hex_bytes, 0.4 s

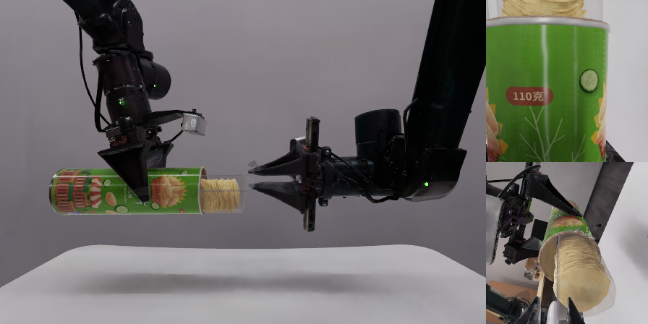R 21 41 441, -100 2 3, 3 96 29, 19. L -132 55 445, 27 96 -3, -4 -2 -100, 68. Camera 197, 0 4 100, 100 1 0

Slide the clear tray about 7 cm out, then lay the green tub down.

8037EE7CC8008007F6C558057FE7FF802801800598
